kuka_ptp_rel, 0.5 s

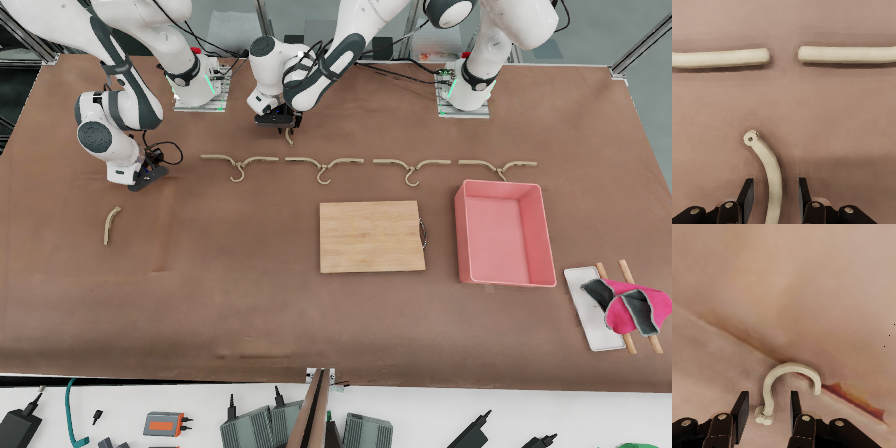R joints 9 10 -17 -151 -23 144 -26, 335 -623 25, -29 -23 -93, 61 -79 1, 38. L joints -63 49 -16 -85 14 132 -83, 171 -163 22, 1 0 -100, -3 -100 0, 41. Camera 839 27 932, -32 0 -95, -1 100 0

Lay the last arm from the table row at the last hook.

R: PTP_REL {A1 -3.19, A2 -0.35, A3 -0.48, A4 6.02, A5 6.68, A6 -2.46, A7 -4.52}
L: PTP_REL {A1 4.33, A2 -10.06, A3 -1.39, A4 -12.92, A5 -1.13, A6 2.77, A7 1.66}
L: GRIP(41.7)
